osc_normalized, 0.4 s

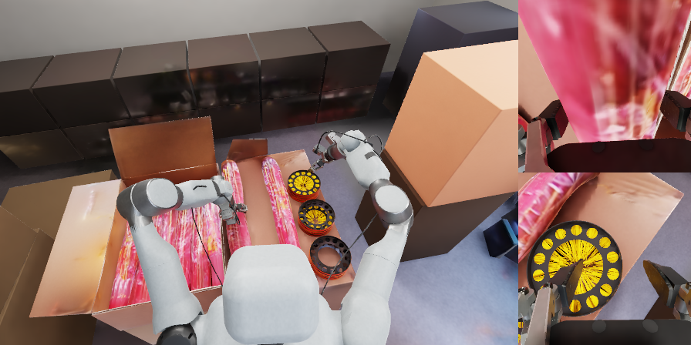R 756 -251 869, 35 34 -88, 71 -70 2, 74. L 556 135 767, 27 -12 -96, -15 98 -16, 83. Camera -117 3 1839, 66 1 -75, -2 -100 -3

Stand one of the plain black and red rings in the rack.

[0.000, 0.000, 0.000, 0.000, 0.000, 0.000, -0.44, 0.006, -0.008, 0.009, -0.010, -0.008, -0.003, -1.00]
